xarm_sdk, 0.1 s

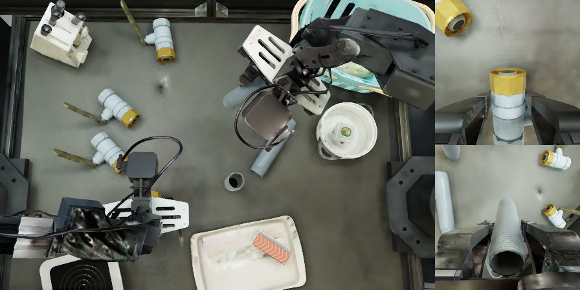R 193 -72 187, 0 42 -91, 54 76 36, 33. L -8 116 35, 18 4 -98, 4 -100 -3, 37. Camera 15 -5 734, 15 -2 -99, 1 -100 2
right.set_servo_cartesian([193.1, -72.2, 187.2, 158.6, -13.2, 150.0])
right.set_gripper_position(426)
left.set_servo_cartesian([-8.0, 115.9, 34.9, -178.1, -10.6, 2.2])
left.set_gripper_position(488)

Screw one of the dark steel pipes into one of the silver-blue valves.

right.set_servo_cartesian([193.1, -72.3, 187.2, 158.6, -13.2, 149.9])
right.set_gripper_position(0)
left.set_servo_cartesian([-7.9, 111.2, 43.7, -179.3, -10.3, 1.9])
left.set_gripper_position(0)
